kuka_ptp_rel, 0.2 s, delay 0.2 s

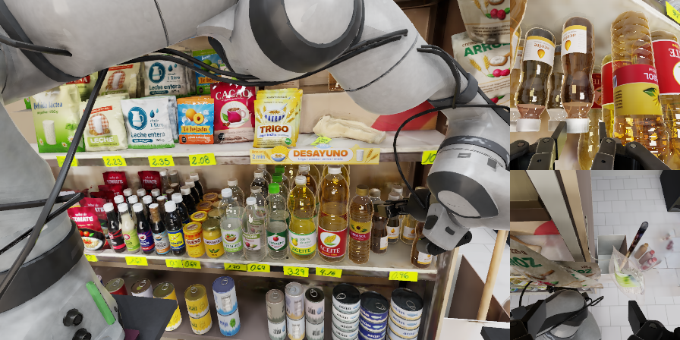R joints -5 -63 -7 -162 -2 127 -8, 349 -370 615, 47 -1 -88, -3 -100 -1, 88. L joints -57 76 -10 -64 78 102 42, 499 -200 159, 76 47 -45, -52 85 2, 39. Camera -206 -14 556, 91 20 -37, 18 -98 -8

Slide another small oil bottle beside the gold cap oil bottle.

L: PTP_REL {A1 -0.02, A2 0.04, A3 -0.01, A4 0.01, A5 0.07, A6 -0.03, A7 0.11}
L: GRIP(40.2)
